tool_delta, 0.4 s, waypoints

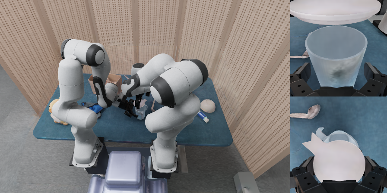R -41 915 808, -1 100 -1, -20 -1 -98, 77. L -48 1007 808, 88 43 -21, -23 0 -97, 85. Camera 1066, 0 72 69, 100 0 0

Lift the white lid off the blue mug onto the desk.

R491502500500501493460 L486500404500500500501
